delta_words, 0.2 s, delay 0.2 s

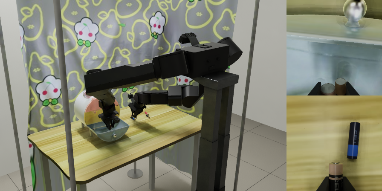R -59 822 1882, -27 90 35, 80 0 59, 13. L -191 802 1665, 10 99 14, -80 16 -58, 23. Camera 878, 0 34 94, 100 0 0

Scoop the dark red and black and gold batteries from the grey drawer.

R close 13 L left 9 up 5 near 3 tipaway 1 ccw 1 tipleft 1 close 4
